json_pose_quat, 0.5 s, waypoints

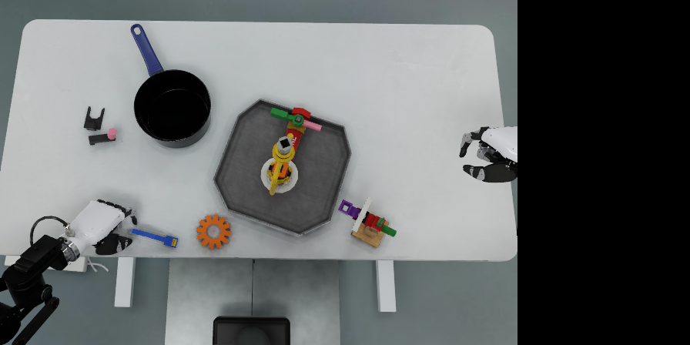R 421 -393 151, -12 70 -71, 98 18 0, 16, tips -54 119 196, -56 173 188, -64 128 153, -84 130 144, -104 131 134. L 296 278 -31, -15 -63 -76, 97 -23 0, 31, tips 39 124 192, 44 183 195, 56 131 159, 76 135 150, 96 137 141. Camera 181 -6 993, 24 0 -97, 2 -100 0
{"right": {"position": [0.421, -0.393, 0.151], "rotation": [0.293, -0.593, -0.709, -0.246], "gripper": 0.016, "thumb": [-0.054, 0.119, 0.196], "index": [-0.056, 0.173, 0.188], "middle": [-0.064, 0.128, 0.153], "ring": [-0.084, 0.130, 0.144], "little": [-0.104, 0.131, 0.134]}, "left": {"position": [0.296, 0.278, -0.031], "rotation": [0.215, 0.736, 0.582, -0.270], "gripper": 0.031, "thumb": [0.039, 0.124, 0.192], "index": [0.044, 0.183, 0.195], "middle": [0.056, 0.131, 0.159], "ring": [0.076, 0.135, 0.150], "little": [0.096, 0.137, 0.141]}}

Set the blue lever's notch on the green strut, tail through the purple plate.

{"right": {"rotation": [0.293, -0.592, -0.709, -0.246], "gripper": 0.021, "thumb": [-0.054, 0.120, 0.196]}, "left": {"position": [0.296, 0.277, -0.031], "rotation": [0.217, 0.738, 0.578, -0.273], "gripper": 0.000, "thumb": [0.038, 0.133, 0.190], "index": [0.045, 0.175, 0.196]}}
